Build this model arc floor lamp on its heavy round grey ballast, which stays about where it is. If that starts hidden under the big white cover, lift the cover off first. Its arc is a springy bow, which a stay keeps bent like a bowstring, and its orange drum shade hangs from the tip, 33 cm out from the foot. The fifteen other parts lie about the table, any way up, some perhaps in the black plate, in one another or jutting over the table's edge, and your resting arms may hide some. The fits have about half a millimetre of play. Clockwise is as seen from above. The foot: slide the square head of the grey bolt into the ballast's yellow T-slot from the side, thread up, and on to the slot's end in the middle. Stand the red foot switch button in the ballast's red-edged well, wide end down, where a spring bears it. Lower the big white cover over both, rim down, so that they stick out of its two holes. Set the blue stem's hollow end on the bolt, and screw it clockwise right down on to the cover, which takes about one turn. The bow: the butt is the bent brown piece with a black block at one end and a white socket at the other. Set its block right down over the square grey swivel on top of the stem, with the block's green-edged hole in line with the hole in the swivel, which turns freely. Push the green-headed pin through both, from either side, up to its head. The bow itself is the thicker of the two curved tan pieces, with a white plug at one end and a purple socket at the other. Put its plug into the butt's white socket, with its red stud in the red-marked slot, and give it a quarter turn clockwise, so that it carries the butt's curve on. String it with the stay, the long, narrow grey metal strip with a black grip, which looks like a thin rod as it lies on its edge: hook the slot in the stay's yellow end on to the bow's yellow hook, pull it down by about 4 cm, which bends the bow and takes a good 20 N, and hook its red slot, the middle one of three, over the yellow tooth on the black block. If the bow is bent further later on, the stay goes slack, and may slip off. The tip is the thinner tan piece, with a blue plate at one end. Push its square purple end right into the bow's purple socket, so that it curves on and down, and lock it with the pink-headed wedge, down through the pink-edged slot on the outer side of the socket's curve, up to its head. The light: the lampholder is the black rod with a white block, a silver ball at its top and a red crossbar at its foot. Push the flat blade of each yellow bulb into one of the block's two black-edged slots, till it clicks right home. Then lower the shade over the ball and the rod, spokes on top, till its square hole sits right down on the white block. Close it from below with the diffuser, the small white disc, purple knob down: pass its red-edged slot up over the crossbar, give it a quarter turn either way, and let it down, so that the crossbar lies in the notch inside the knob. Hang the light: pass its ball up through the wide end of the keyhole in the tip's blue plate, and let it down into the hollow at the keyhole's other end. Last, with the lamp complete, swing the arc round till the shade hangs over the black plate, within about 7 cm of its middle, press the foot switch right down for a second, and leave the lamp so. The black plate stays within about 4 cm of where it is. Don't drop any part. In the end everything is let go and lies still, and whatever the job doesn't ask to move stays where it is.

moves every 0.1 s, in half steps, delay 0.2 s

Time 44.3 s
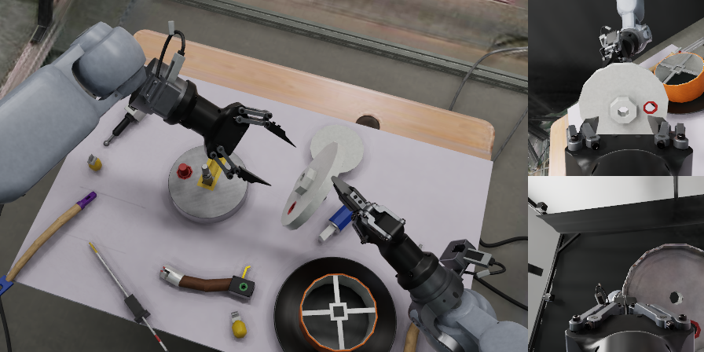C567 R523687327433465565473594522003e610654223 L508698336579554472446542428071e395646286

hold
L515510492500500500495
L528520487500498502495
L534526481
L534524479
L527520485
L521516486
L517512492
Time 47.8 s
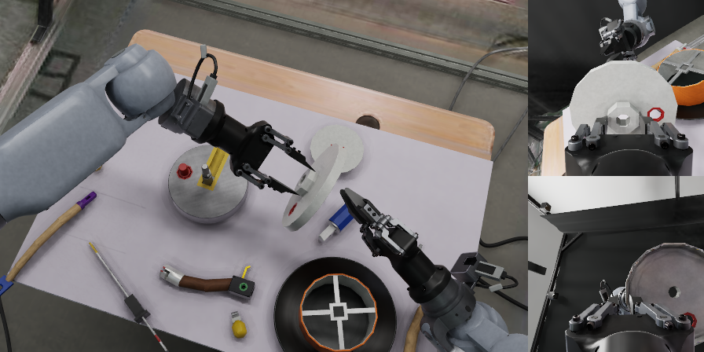C567 R530690319432464564472593522016e612653218 L518705332579555473445542428044e399649287

R520514489 L464490511536522528490
R504502499 L459474516543528533490
R504504499 L458472512545530532490
R504504501 L448476513545530532490
R504504501e499508486 L441474512545530530490
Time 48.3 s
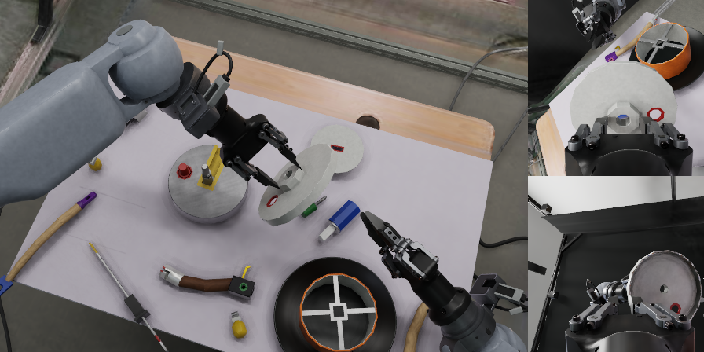C567 R536693315433465565472593522016e613654212 L509704334559578479424544452044e397642289

R504504501e498510482 L437478520544532528490
R506504501 L436484524545534530490e477448506
R506504501 L435502528543536531490e481450507
R504506501 L435516530539538532490
R502506501 L433538529536538530490
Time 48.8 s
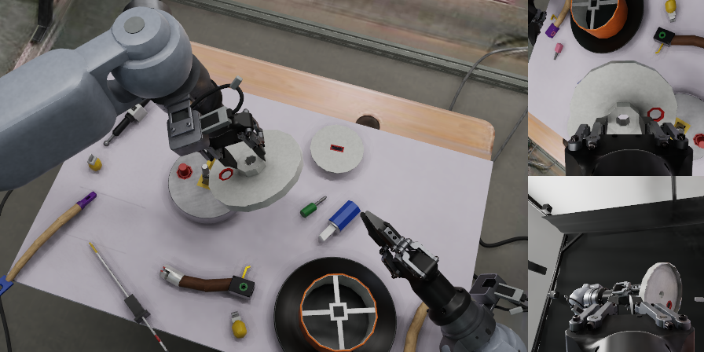C567 R536693315433464565472593522016e613656211 L492701340531595502405531495044e392633291

R502506500 L433548529536538530490
R502504500 L438556517529532524490e476486485
R504504501e499508486 L455558509521526518490e478484487
R504504501e496508484 L463546507515516513490
R506506501 L478536501508510508490
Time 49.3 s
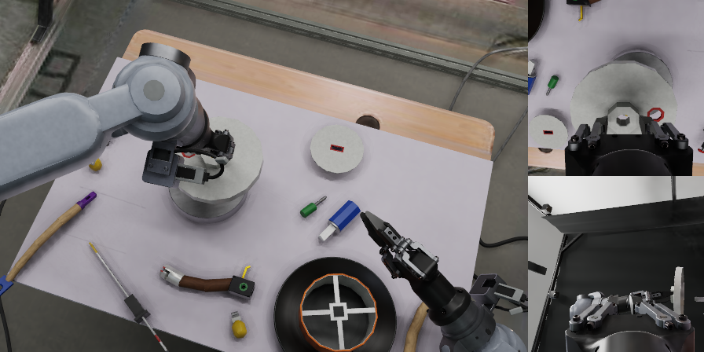C567 R535693315432465564472593522016e613656211 L476713348512596525405504530044e389629289

R504506501 L488520501503506503490
R504506501 L494508501e498490500
R504506501 L493500504e499490502
R504506501 L493498506
R504504499 L495498505
